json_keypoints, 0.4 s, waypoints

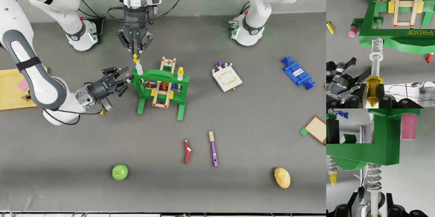R 426 -133 347, -57 82 -2, -82 -57 0, 37. L 395 -90 424, 51 -11 -85, 16 99 -4, 16. Camera 827 39 1061, -32 -4 -95, 0 100 -4
{"right": {"points": [494.9, -231.5, 349.9, 449.9, -116.7, 347.1, 403.0, -149.3, 347.0]}, "left": {"points": [333.4, -76.5, 526.1, 397.8, -72.3, 423.3, 392.2, -108.1, 424.8]}}

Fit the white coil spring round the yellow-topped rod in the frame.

{"right": {"points": [494.9, -231.5, 349.9, 449.9, -116.6, 347.0, 402.7, -149.5, 347.0]}, "left": {"points": [329.3, -75.4, 514.7, 395.8, -79.1, 414.3, 392.7, -98.8, 415.0]}}
